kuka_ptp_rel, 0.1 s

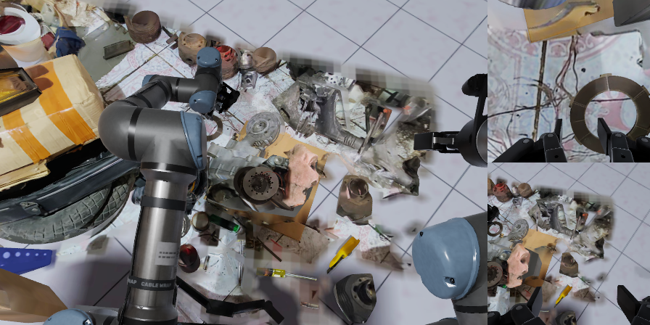R joints -71 -54 -113 -78 81 15, 373 -362 666, 44 -2 -90, 1 -100 3, 87. L joints -92 -163 -58 -50 90 118, 800 142 40, 0 1 -100, -87 50 0, 45. Camera 11 -25 1280, 43 3 -90, 8 -100 1

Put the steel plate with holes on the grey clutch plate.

L: GRIP(44.1)
